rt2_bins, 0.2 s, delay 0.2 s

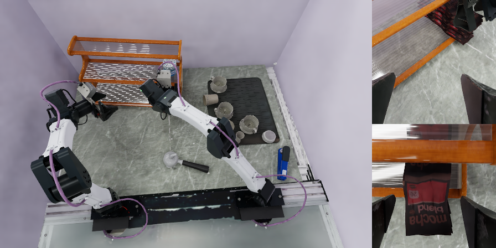R 482 77 120, 80 -10 -59, -12 -99 1, 87. L 412 312 205, 63 -74 -23, -76 -65 0, 87. Camera -100 17 957, 45 -3 -89, -7 -100 0

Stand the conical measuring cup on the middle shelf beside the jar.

0 113 130 135 128 129 128 0 128 129 128 128 128 128 1
